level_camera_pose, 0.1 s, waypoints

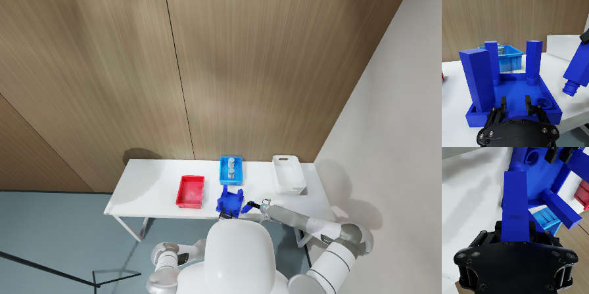R 185 1132 573, -39 73 57, -87 -50 5, 31. L 34 1232 575, 31 3 95, 95 -1 -31, 34. Camera 1269, -1 72 69, 100 1 0
R546783393461573557413450505031 L508808394531503595595499469034

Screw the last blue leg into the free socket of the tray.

R539779394446577533425473440000 L507812392530508595595500470034
